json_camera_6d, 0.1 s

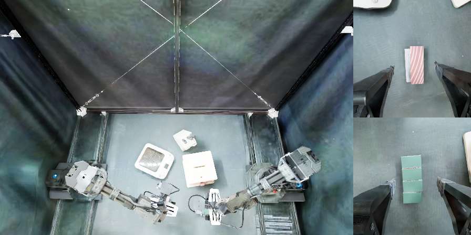R 138 437 1097, -37 39 84, 5 -90 44, 60. L -63 411 1107, 10 8 99, 96 26 -12, 59. Camera 1252, 0 -45 -89
{"right": {"position": [0.138, 0.437, 1.097], "rotation": [-0.926, -0.207, -0.316, 0.050, -0.896, 0.440], "gripper": 0.060}, "left": {"position": [-0.063, 0.411, 1.107], "rotation": [0.269, -0.962, 0.051, 0.958, 0.262, -0.116], "gripper": 0.059}}

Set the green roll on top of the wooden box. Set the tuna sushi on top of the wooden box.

{"right": {"position": [0.138, 0.438, 1.098], "rotation": [-0.925, -0.204, -0.319, 0.046, -0.897, 0.440], "gripper": 0.060}, "left": {"position": [-0.063, 0.413, 1.108], "rotation": [0.271, -0.961, 0.049, 0.957, 0.264, -0.120], "gripper": 0.060}}
